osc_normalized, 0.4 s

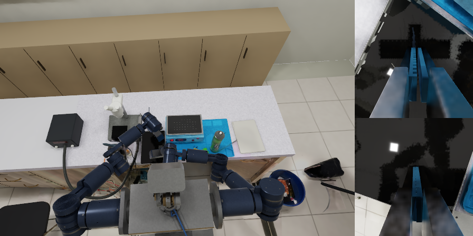R 371 77 24, 19 29 -94, 17 -95 -26, 0. L 521 79 29, 8 -12 -99, -86 -51 0, 3. Camera -101 -34 1313, 51 -2 -86, -7 -100 -2

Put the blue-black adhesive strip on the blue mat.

[0.000, 0.000, 0.000, 0.000, 0.000, 0.000, 1.00, -0.052, -0.036, 0.113, 0.000, 0.000, 0.000, 0.94]
